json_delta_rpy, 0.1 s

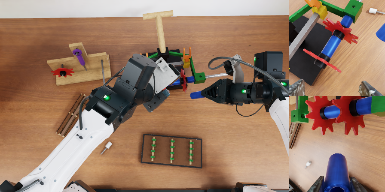R 306 -139 202, 28 69 -67, 13 -72 -68, 22. L 314 5 239, 48 -49 -72, -79 -60 -12, 48. Camera 25 41 881, 37 2 -93, 0 -100 -2

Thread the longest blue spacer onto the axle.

{"right": {"position": {"x": 0.5, "y": 11.2, "z": 2.5}, "rotation": {"roll": 2.7, "pitch": -1.3, "yaw": 1.0}, "grip": 0.12}, "left": {"position": {"x": -2.0, "y": 1.6, "z": 3.5}, "rotation": {"roll": -0.1, "pitch": -1.2, "yaw": -4.0}}}
